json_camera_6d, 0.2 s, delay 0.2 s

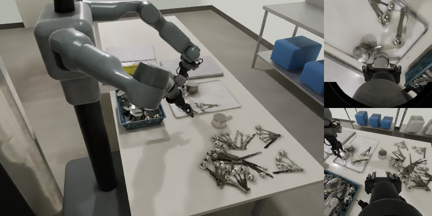R 137 29 1200, 44 47 76, 57 51 -65, 49. L 106 -138 1594, -20 64 74, -69 45 -57, 89. Camera 928, -1 -78 -62
{"right": {"position": [0.137, 0.029, 1.200], "rotation": [0.691, -0.722, 0.046, 0.572, 0.506, -0.646], "gripper": 0.049}, "left": {"position": [0.106, -0.138, 1.594], "rotation": [0.700, 0.623, -0.349, -0.686, 0.449, -0.573], "gripper": 0.089}}

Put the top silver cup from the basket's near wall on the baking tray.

{"right": {"position": [0.137, 0.029, 1.200], "rotation": [0.691, -0.721, 0.046, 0.572, 0.507, -0.645], "gripper": 0.050}, "left": {"position": [0.101, -0.215, 1.550], "rotation": [0.702, 0.621, -0.349, -0.685, 0.453, -0.571], "gripper": 0.089}}
